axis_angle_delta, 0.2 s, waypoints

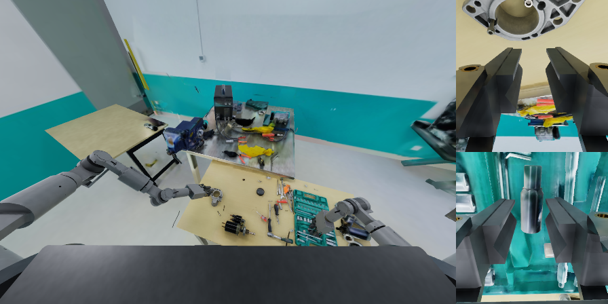R 332 -525 30, -1 -2 -100, -95 32 0, 25. L 563 137 123, 48 -48 -74, 71 70 0, 20. Base. Camera 105 1 959, 71 1 -71, 0 -100 -1

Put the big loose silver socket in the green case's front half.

right position: 0.2 0.2 1.4; rotation: -0.02 -0.27 0.96 0.5; gripper: 2.6
left position: 0.0 0.0 0.0; rotation: -0.33 0.53 -0.78 0.1; gripper: 2.2
